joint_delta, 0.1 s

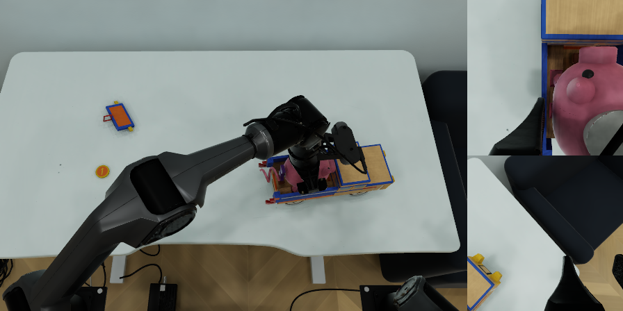R joints -47 58 -35 6 34 -12, 191 -486 274, 43 -40 -81, -64 -76 3, 43. L joints -57 142 -124 -3 64 24, 282 -157 141, 3 -24 -97, -99 -16 0, 88. Camera -3 6 854, 40 -1 -92, 0 -100 1

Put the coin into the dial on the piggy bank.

R500500500500500500501 L510429524502532504501
